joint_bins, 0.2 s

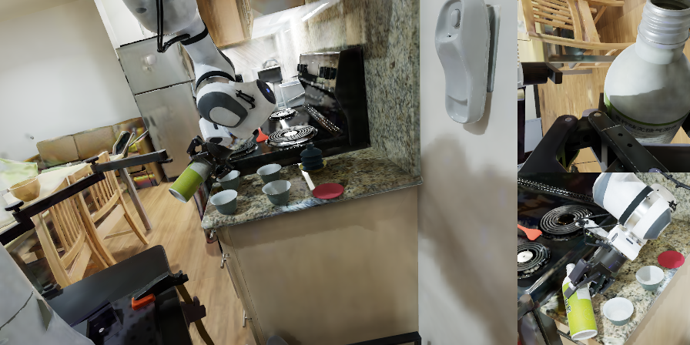R joints 1 34 29 -119 50 126 122, 381 414 117, -48 66 -58, 46 -37 -80, 64. Camera 229 -386 393, 36 85 -38, 85 -47 -23

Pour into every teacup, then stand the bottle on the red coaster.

132 141 121 147 120 104 157 70
